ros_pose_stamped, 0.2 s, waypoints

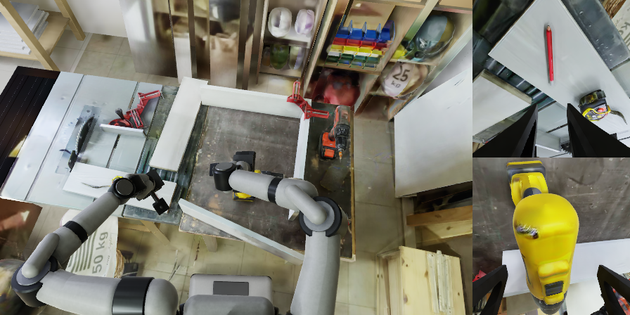R 444 -51 200, 23 -29 -93, 97 -4 25, 88. L 416 306 120, 23 17 -96, -62 79 -1, 28. Camera 43 -3 1172, 43 0 -90, 2 -100 2
right_pose: {position: {x: 0.4444, y: -0.0515, z: 0.2001}, orientation: {x: 0.721, y: 0.668, z: -0.015, w: 0.186}}
right_gripper: {position: 0.0882}
left_pose: {position: {x: 0.4158, y: 0.3057, z: 0.1203}, orientation: {x: -0.324, y: 0.935, z: 0.043, w: 0.138}}
left_gripper: {position: 0.0284}

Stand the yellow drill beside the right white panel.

right_pose: {position: {x: 0.4452, y: -0.0521, z: 0.1922}, orientation: {x: 0.717, y: 0.670, z: -0.015, w: 0.191}}
right_gripper: {position: 0.0893}
left_pose: {position: {x: 0.4159, y: 0.3058, z: 0.1203}, orientation: {x: -0.325, y: 0.935, z: 0.043, w: 0.138}}
left_gripper: {position: 0.0287}
